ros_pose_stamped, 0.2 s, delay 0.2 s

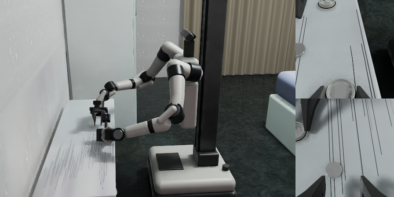R 550 66 42, 5 74 -67, 100 -6 1, 31. L 494 155 12, -4 -89 -45, -100 5 0, 28. Base. Camera 411 1812 826, -8 -94 -34, -100 8 0
right_pose: {position: {x: 0.5503, y: 0.0661, z: 0.0417}, orientation: {x: -0.662, y: -0.628, z: -0.301, w: 0.275}}
right_gripper: {position: 0.0311}
left_pose: {position: {x: 0.4936, y: 0.1548, z: 0.0117}, orientation: {x: 0.586, y: -0.619, z: 0.362, w: 0.378}}
left_gripper: {position: 0.0277}
base: {forward: 0.0000, left: 0.0000, turn_left: 0.000}

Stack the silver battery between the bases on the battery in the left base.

right_pose: {position: {x: 0.5487, y: 0.0696, z: 0.0366}, orientation: {x: -0.662, y: -0.629, z: -0.300, w: 0.277}}
right_gripper: {position: 0.0325}
left_pose: {position: {x: 0.4936, y: 0.1549, z: 0.0117}, orientation: {x: 0.586, y: -0.619, z: 0.362, w: 0.378}}
left_gripper: {position: 0.0231}
base: {forward: -0.0001, left: 0.0000, turn_left: 0.000}
